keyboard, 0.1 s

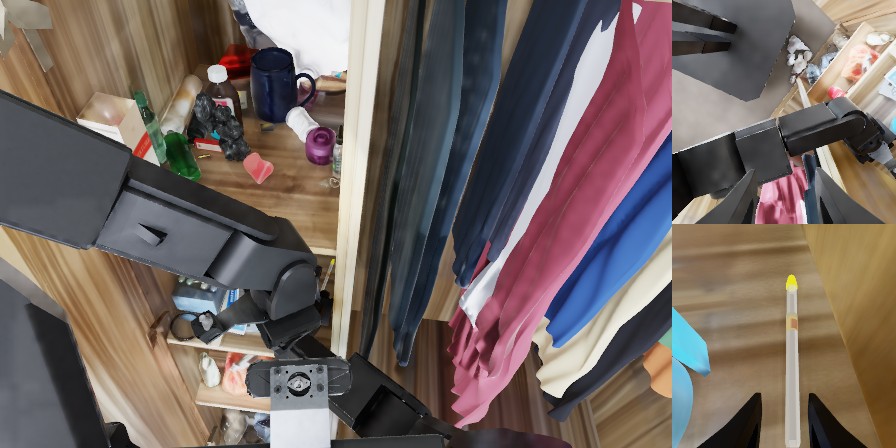R -9 962 633, 23 54 81, 96 -1 -27, 25. L -59 581 309, -8 99 -6, -51 1 86, 33. Camera 977, 3 75 66, 100 -3 0

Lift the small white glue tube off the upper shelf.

R> a4 r8 s6 L> z2
